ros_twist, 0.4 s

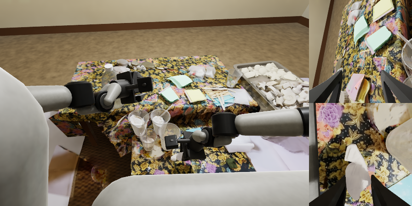R 325 -71 58, 0 28 -96, 100 4 2, 33. L 502 81 264, 65 -62 -45, -65 -14 -75, 53. Base. Camera 64 57 631, 69 -3 -72, -3 -100 1

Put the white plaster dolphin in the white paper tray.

right_twist: {linear: {x: 0.025, y: -0.113, z: 0.029}, angular: {x: 0.02, y: 0.02, z: 0.13}}
right_gripper: {position: 0.026}
left_twist: {linear: {x: 0.000, y: 0.000, z: 0.000}, angular: {x: 0.00, y: 0.00, z: 0.00}}
left_gripper: {position: 0.054}
cmd_vel: {linear: {x: 0.000, y: 0.000}, angular: {z: 0.000}}
